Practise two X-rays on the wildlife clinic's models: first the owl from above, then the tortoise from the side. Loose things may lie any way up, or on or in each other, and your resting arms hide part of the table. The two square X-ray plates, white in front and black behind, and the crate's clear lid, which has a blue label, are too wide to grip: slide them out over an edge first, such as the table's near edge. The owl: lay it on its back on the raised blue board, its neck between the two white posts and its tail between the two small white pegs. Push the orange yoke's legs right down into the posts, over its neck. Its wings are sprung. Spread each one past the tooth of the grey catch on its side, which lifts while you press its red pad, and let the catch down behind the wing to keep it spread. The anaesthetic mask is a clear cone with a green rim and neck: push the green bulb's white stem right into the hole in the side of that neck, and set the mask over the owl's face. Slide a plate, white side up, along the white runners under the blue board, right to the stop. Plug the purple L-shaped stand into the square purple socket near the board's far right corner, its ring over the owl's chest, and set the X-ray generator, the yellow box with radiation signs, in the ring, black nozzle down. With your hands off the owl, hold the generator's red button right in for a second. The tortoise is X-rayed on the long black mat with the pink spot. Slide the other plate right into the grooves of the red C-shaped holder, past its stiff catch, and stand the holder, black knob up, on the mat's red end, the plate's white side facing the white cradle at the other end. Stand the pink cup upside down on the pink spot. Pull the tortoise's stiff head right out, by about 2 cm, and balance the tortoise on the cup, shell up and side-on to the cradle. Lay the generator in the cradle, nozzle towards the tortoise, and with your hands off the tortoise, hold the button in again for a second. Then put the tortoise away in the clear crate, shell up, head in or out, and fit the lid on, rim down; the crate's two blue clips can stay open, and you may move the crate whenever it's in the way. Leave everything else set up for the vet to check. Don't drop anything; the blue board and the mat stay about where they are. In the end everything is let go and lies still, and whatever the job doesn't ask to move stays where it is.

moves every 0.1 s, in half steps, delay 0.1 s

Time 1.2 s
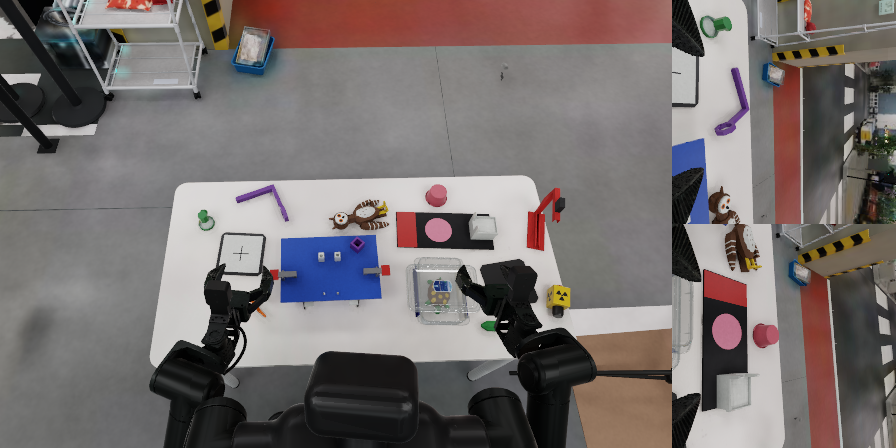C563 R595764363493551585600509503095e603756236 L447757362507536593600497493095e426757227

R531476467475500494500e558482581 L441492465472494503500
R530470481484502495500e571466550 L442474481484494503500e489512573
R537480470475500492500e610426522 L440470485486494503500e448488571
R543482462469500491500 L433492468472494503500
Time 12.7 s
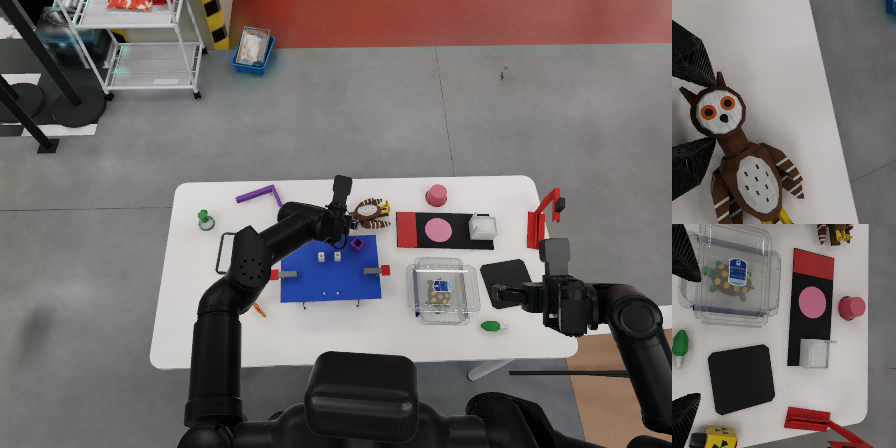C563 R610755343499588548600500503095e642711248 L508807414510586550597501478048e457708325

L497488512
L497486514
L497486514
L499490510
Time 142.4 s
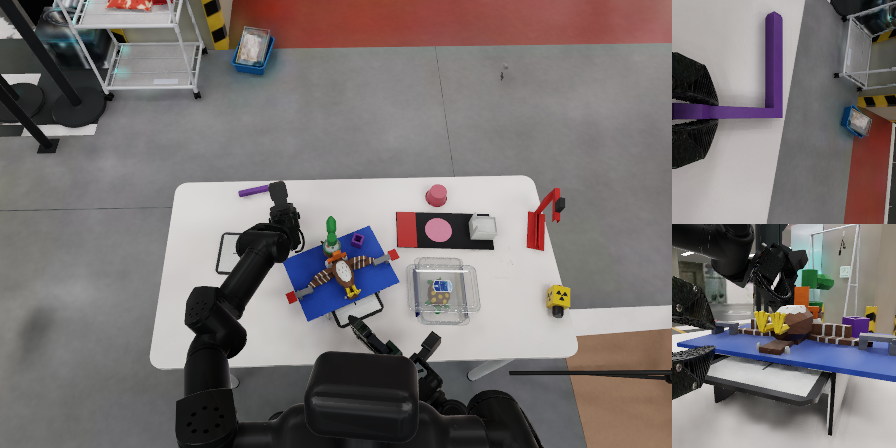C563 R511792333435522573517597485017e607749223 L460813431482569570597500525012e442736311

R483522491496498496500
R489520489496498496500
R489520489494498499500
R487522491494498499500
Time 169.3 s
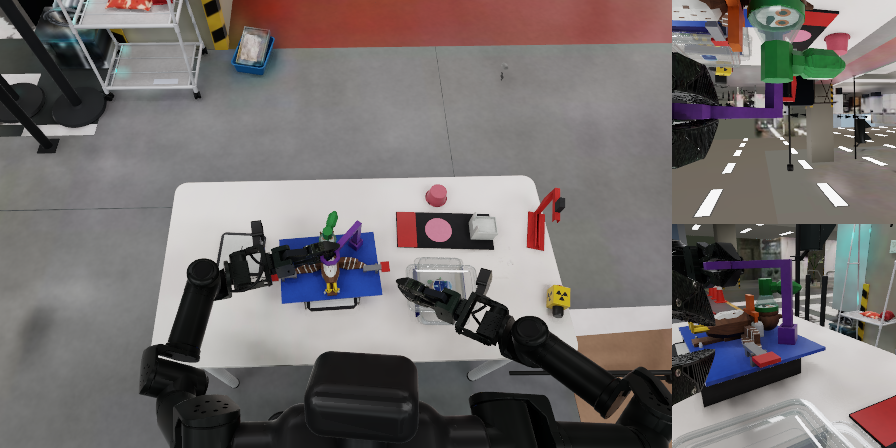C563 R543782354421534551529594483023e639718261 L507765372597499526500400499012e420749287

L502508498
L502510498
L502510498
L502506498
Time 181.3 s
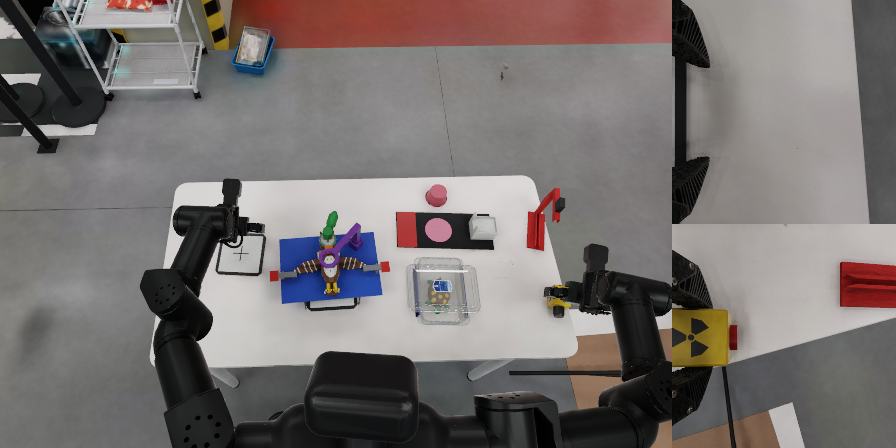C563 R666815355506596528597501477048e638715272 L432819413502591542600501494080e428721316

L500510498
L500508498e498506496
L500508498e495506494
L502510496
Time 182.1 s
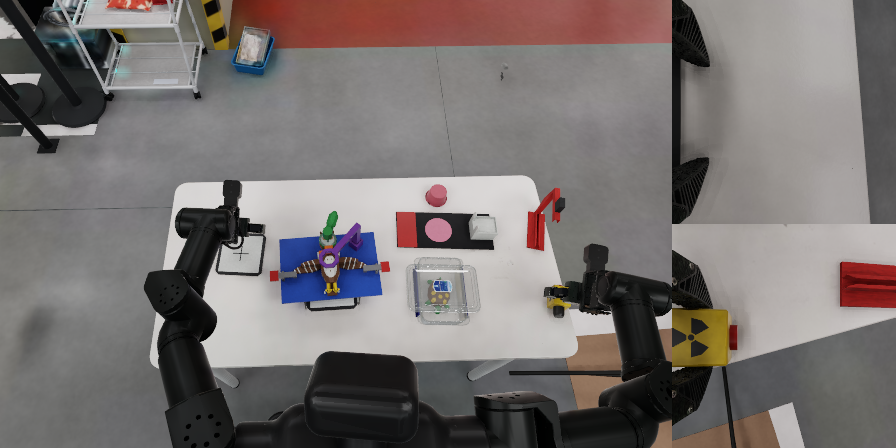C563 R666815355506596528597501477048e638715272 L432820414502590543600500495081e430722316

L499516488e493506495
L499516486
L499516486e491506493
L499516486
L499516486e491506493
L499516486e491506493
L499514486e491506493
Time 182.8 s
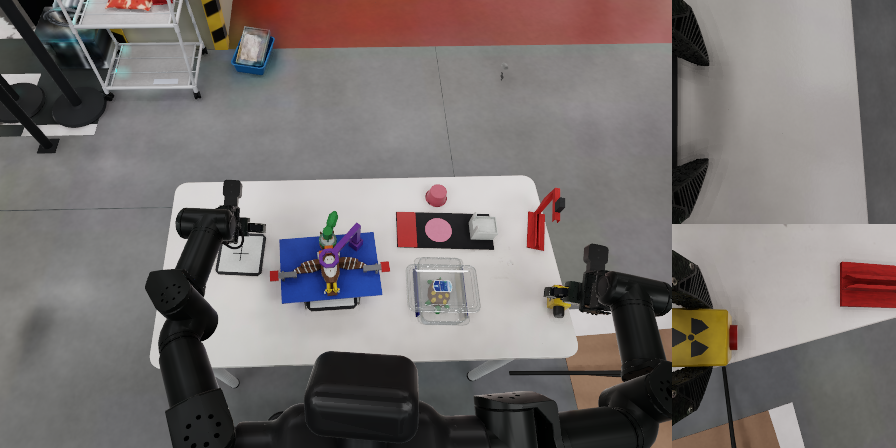C563 R666815355506596528597501477048e638715272 L432821415502590543600500495083e430722316

L499514486e489506493
L499516486e489506493
L499516484e489506493
L499514484e489506493
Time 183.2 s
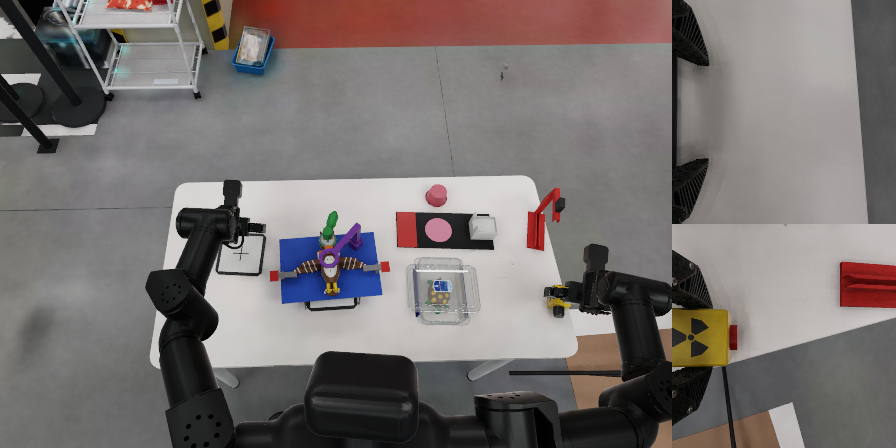C563 R666815355506596528597501477048e638715272 L432821415502590543600500495083e430722316

L499514484
L499516486
L499516486
L499516484e491506493
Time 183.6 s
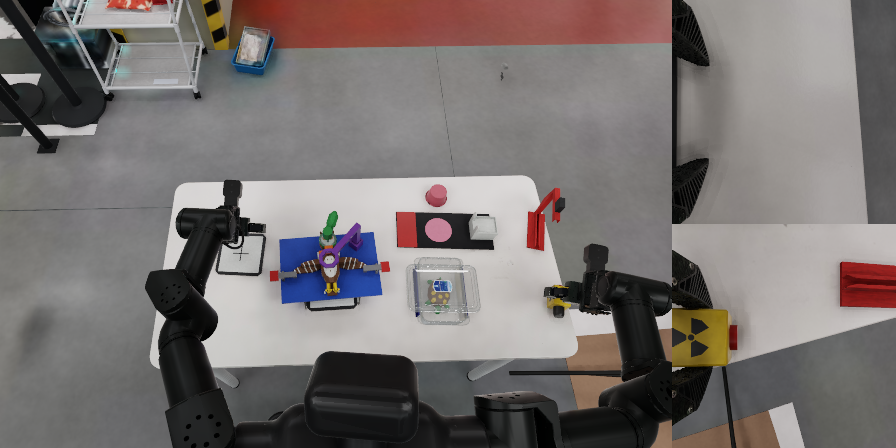C563 R666815355506596528597501477048e638715272 L432821415502590543600500495082e430722316

L499516484e489508493
L499516484
L499516484
L499516484
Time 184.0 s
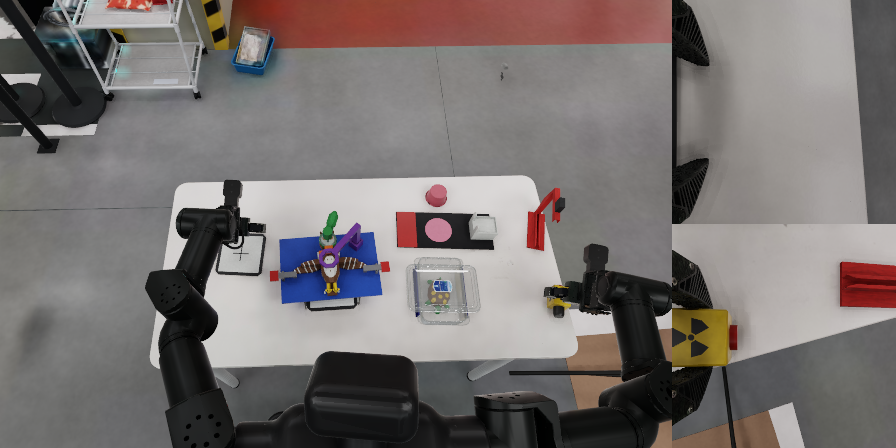C563 R666815355506596528597501477048e638715272 L432821415502590543600500495082e430722316

R494470501 L499508484
R488440503500498500490 L498502482
R495432511 L496498482e475504486
R480446522508492501490 L496500482e468508481
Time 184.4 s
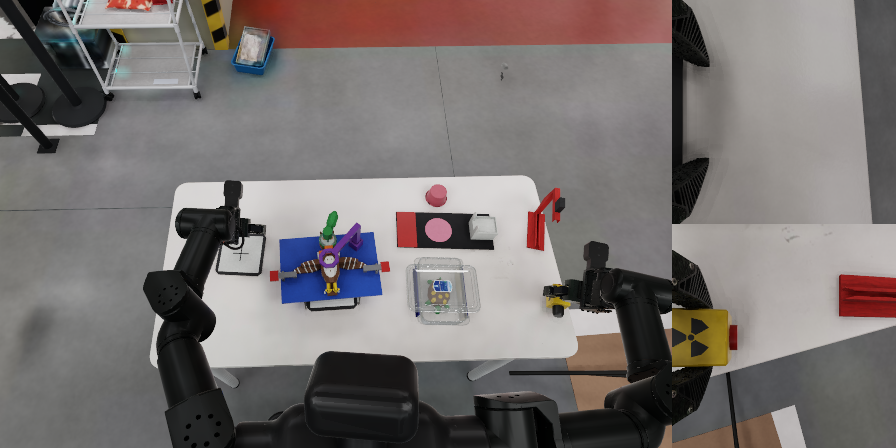C563 R663811354505596526597502477048e639713271 L432820414502591542600501494082e429722316

R454460528511486505490 L498502480
R445460531512484505490 L500504474e461512473
R468472523508490503490 L498504480
R468474523508490503490 L499504470
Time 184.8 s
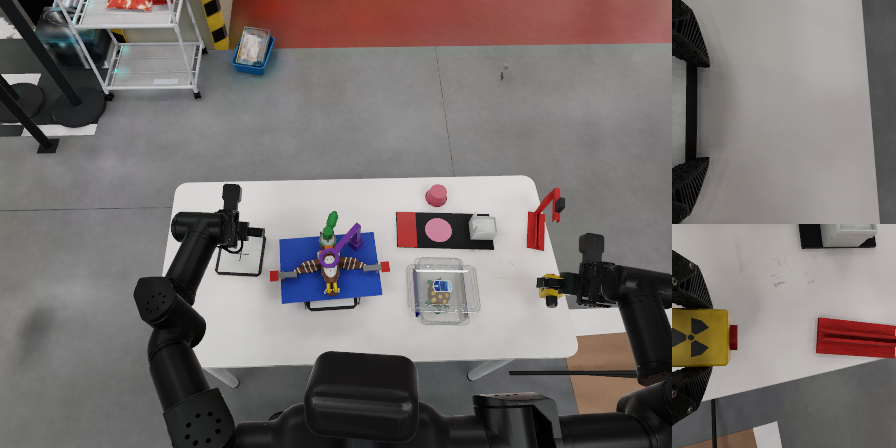C563 R654802359499594533599506486048e641707269 L432820410502591542600501495081e423724312

R453472530512488505490 L500504456
R439464538515484507490 L497506446
R464476521508488503490 L498508460
R462474526508488503490 L501506462
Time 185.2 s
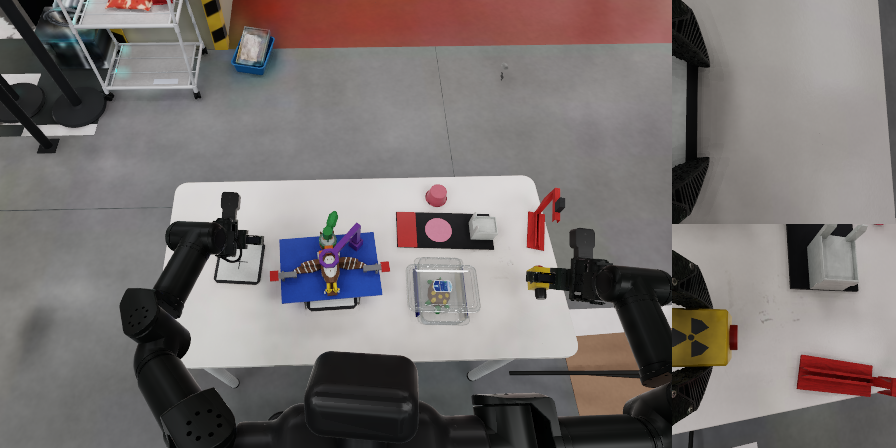C563 R645798364492592539599511495048e642705267 L431820403501591542600501495081e415726306

R453470532512486505490 L502504456
R440462542515484507490 L497504448
R462474526508490503490 L499506462
R460474528510490503490 L499504464
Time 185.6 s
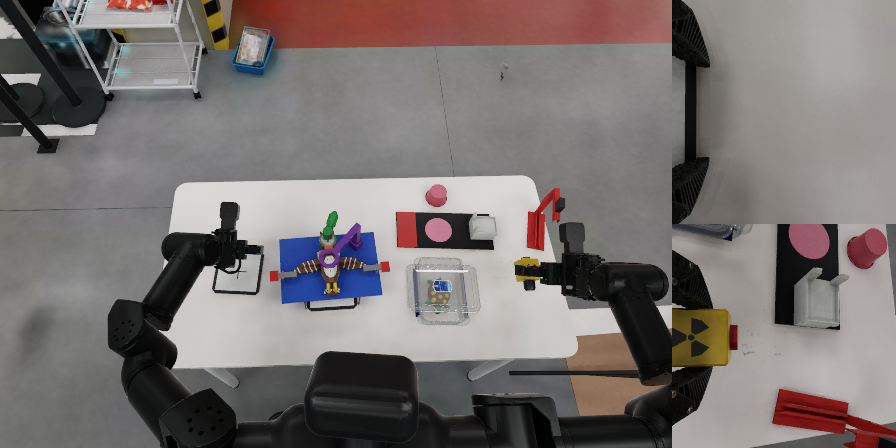C563 R635793369486589544599514505048e642705267 L432820396502591542600501495081e409727299

R447470533513486507490 L500502456
R435464538515484507490 L497504446
R458472528511490505490 L499506462
R458472528511490505490 L499504464
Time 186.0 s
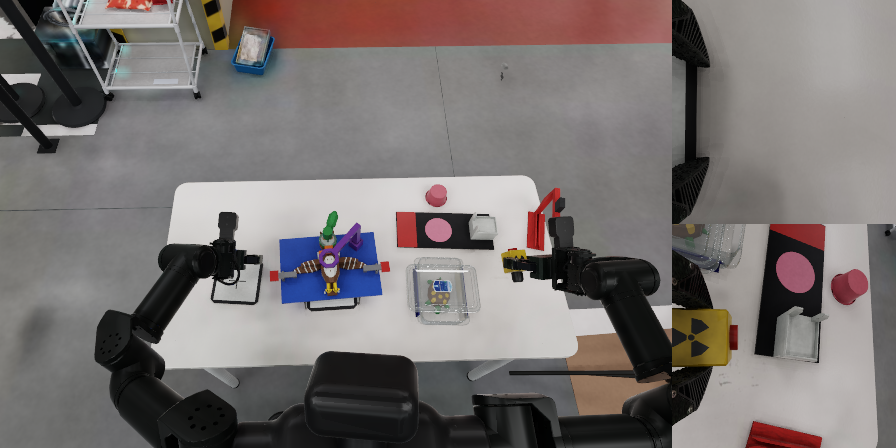C563 R627789373479585548598516513048e642705268 L432820389502591542600501495081e404728293

R451468535512488505490e494522505 L498502456
R433462540515484509490e493528509 L497504446
R454472528511490507490 L499506462
R456470528511490505490 L499504464
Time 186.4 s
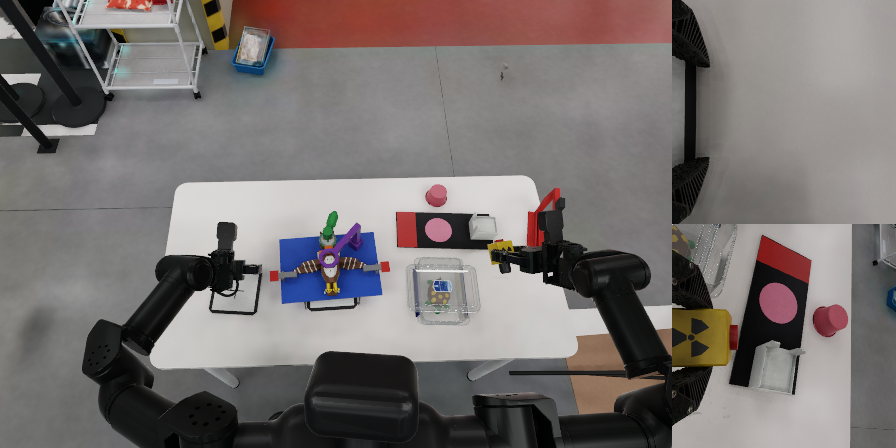C563 R617785378471581551595519523048e641709269 L431820381502591542600501495081e400728288

R447466533514486505490 L498502456
R433462536515484509490 L497504446
R458474524511490505490 L499504462
R456474524511490505490 L499504462
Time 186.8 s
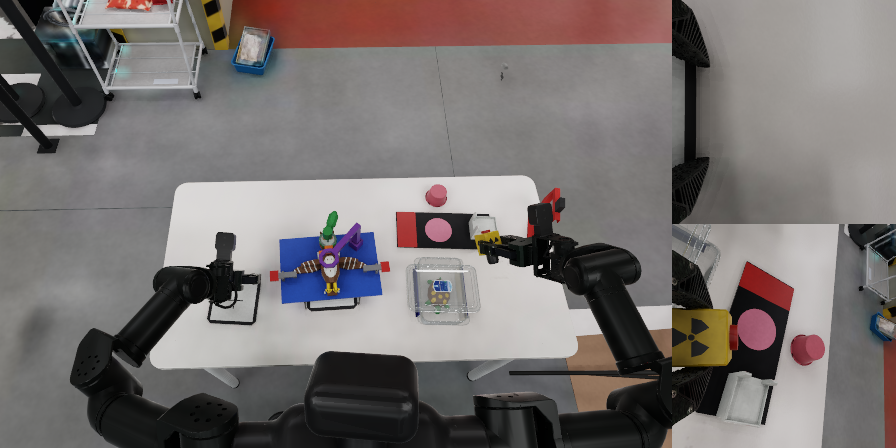C563 R606780384463575554592521533048e640712271 L432820373502591542600500495081e395726281

R444468527515486507490 L498502454
R428462531517484509490 L499504444
R454474520511490505490 L499504462
R453472514511492507490 L499504462
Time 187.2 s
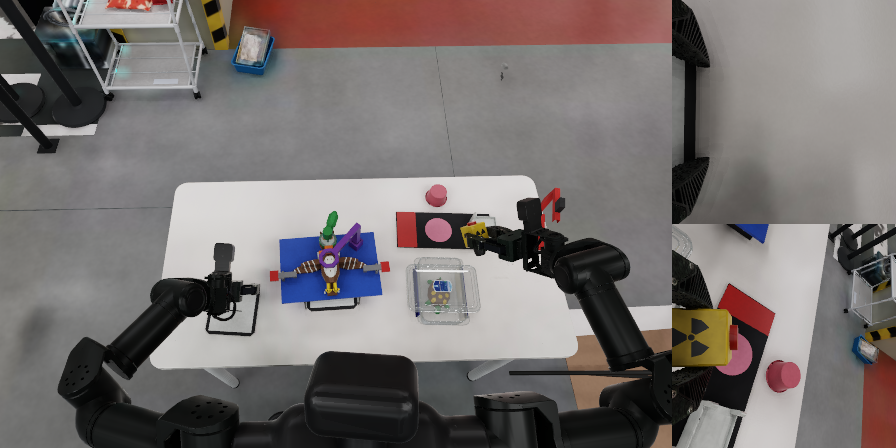C563 R595775388455569557588522543048e638715272 L431820366502591542600500495081e392724276

R443468515517490507490 L498502456
R429464516519486508490 L499504444
R453476510511490507490 L501504462
R452474506513492507490 L498506460
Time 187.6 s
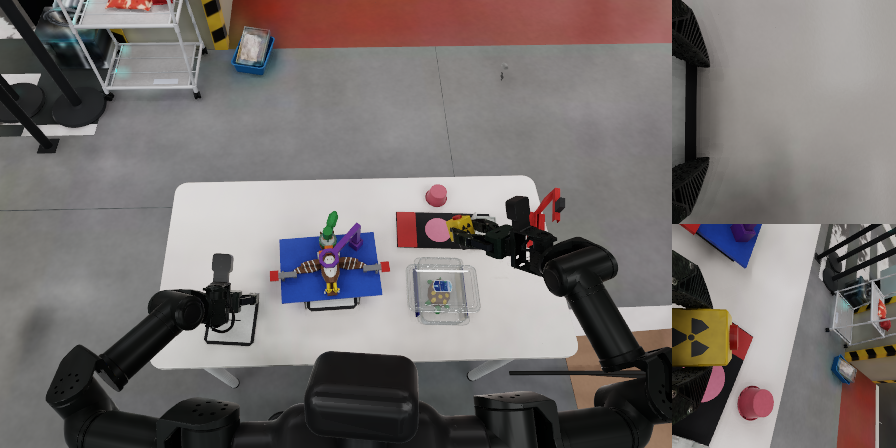C563 R585770390448562559583521551048e637718273 L431820358502591542600500495081e389721271

R440468507517492509490 L498504454
R428466503519490510490e489532491 L497504442
R454478502512494505490e489526495 L500506458
R451474496515494507490 L500506458
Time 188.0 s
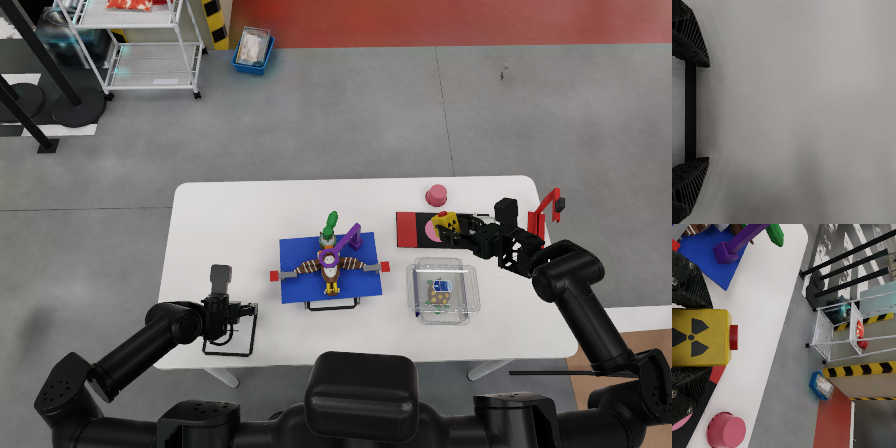C563 R573766391442553562579520557048e636721272 L431820351502591542600500495081e386718267

R443468495519494508490 L500504454
R429468488519492512490 L499506442
R453480492513496507490 L498504458
R455478490515496507490 L498504458
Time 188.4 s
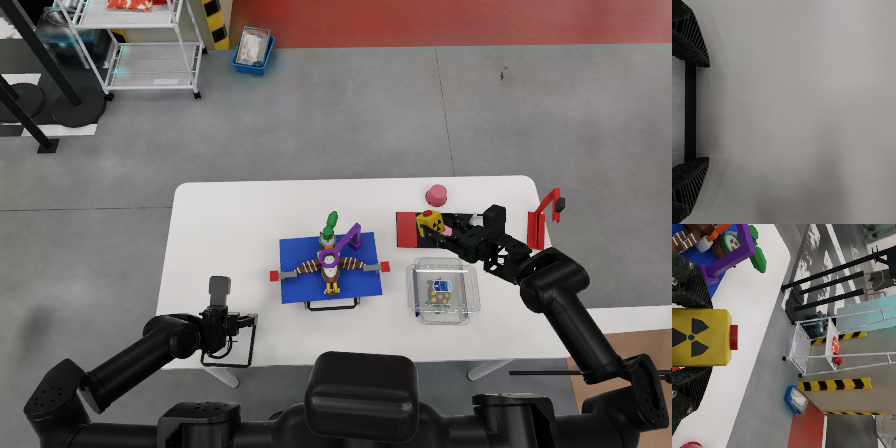C563 R563762390437543564576518562048e635725269 L431820344502591542600500495081e384715263

R445470487519496510490 L498504454
R430470476519496512490 L499506442
R454480484513498507490 L500506458
R454478482515496509490 L500504478
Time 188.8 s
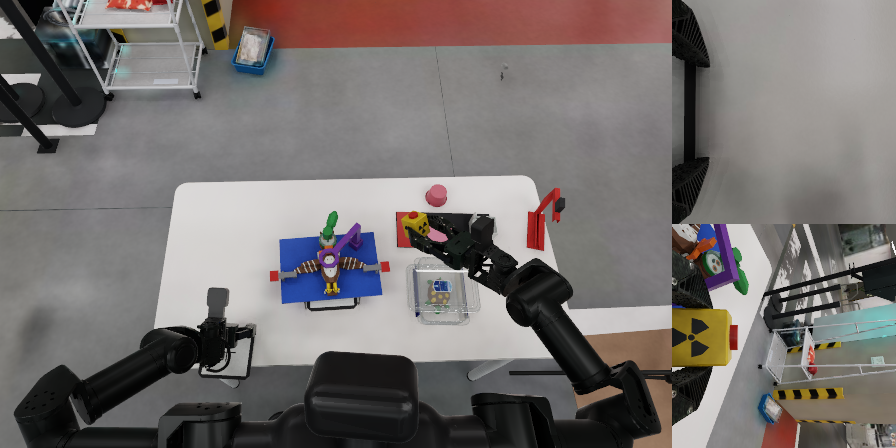C563 R552757386433532567573515566048e633730265 L431820336502591542600500495081e383710260

R446474479519498510490 L499502490
R431476468519496512490 L499504492
R454482478513496509490 L499504492
R454480480513498509490 L499502492
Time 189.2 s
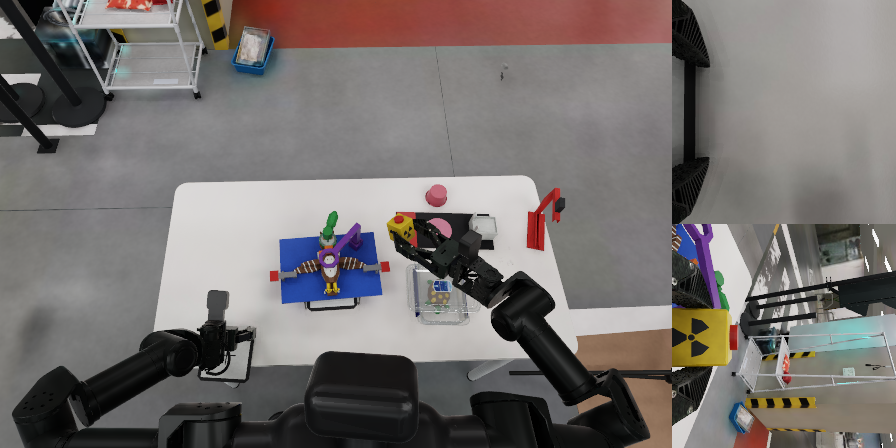C563 R541753382430520569571512569048e629736262 L431821335502591542600500495081e383709260

R444474479517498509490 L499502494
R429472468519496512490 L500502496
R454480480513498509490e470536485 L500502496
R454482478513496509490e467536485 L500502496
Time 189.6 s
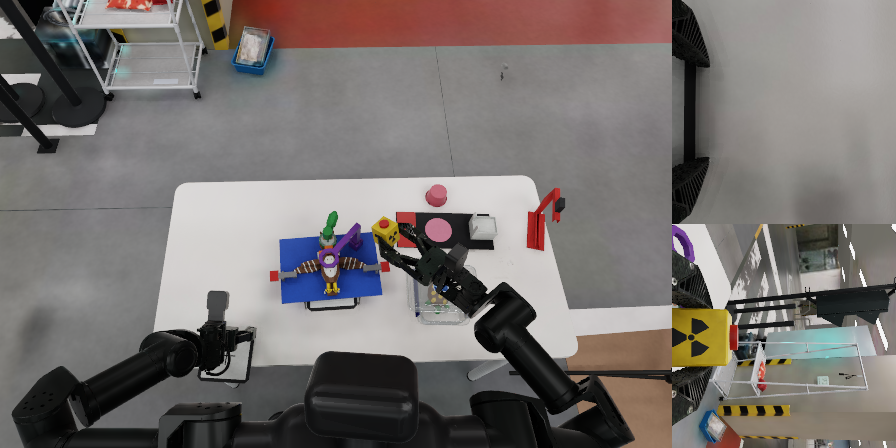C563 R532750378428509569570508571048e626741260 L431821335502591542600500495081e382709259

R446472477519496510490
R433470470519496514490
R454482480511498509490
R452490484513498509490
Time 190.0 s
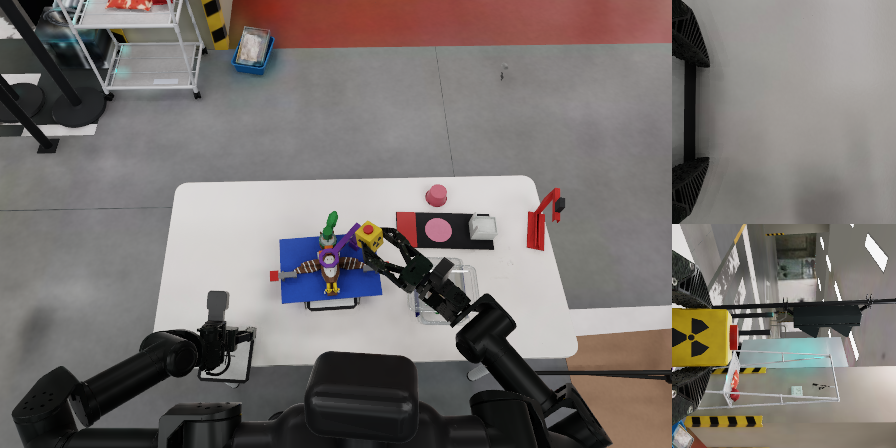C563 R521746372426496568568505574048e617749257 L431821335502591542600500495081e382709259

R440488485519498510490
R428494478519496514490
R451494486513498509490
R461500493511498507490
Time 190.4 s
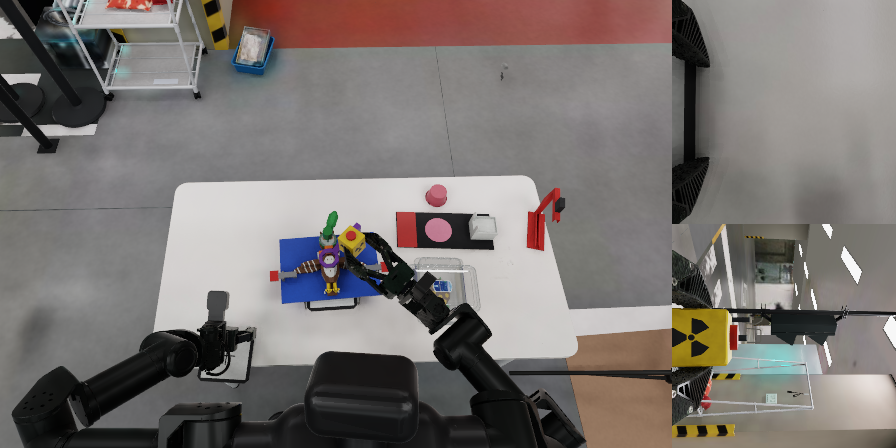C563 R511745369426484566567500575048e609755256 L431821335502591542600500495081e382709259

R466496497513498507490
R463502495509498507490
R470500497509498505490
R476498498508500503490
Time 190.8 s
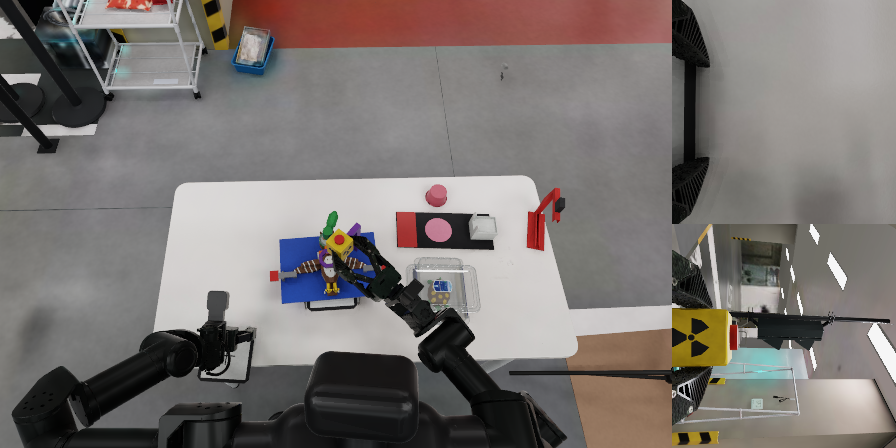C563 R504746367426477564566499575048e602759257 L431821335502591542600500495081e382709259

R482498500506500503490
R484496499504500504490
R486496499506498503490
R486494497506498503490
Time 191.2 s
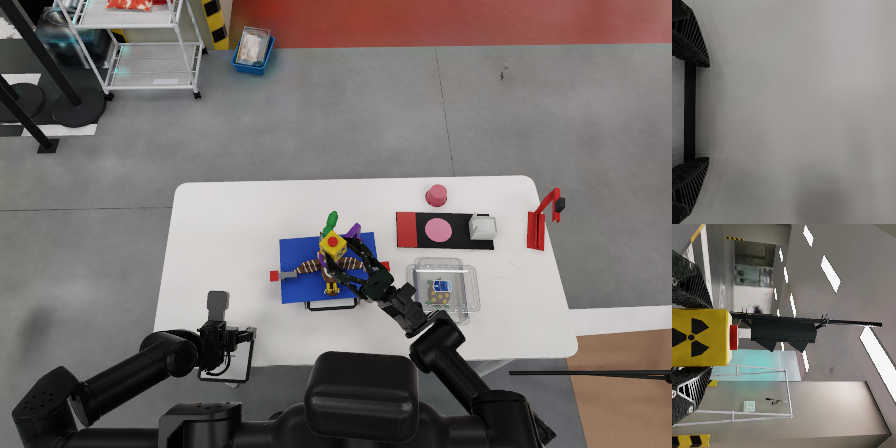C563 R499747367427473562565497576048e597761257 L431821334502591542600500495081e382709259

R484498499
R488494499504500502490
R496492500
R500494502
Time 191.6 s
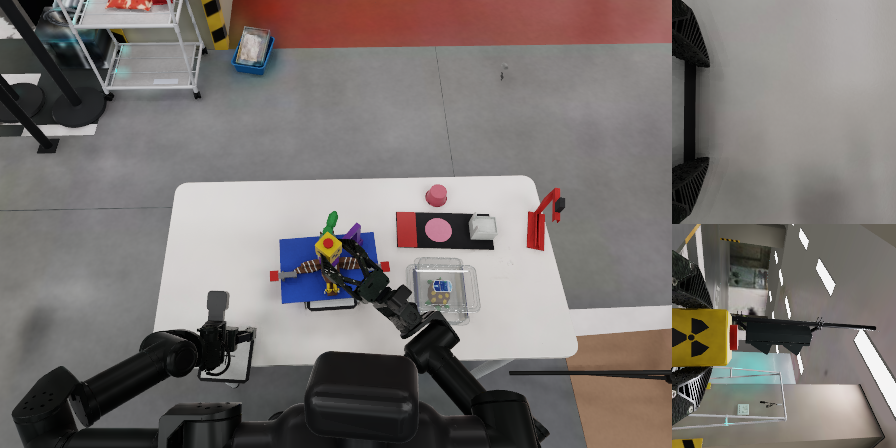C563 R497747366427471561565496576048e595762258 L431821334502591542600500495081e382709259

R500494502
R500492502
R500492502
R500494502
hold
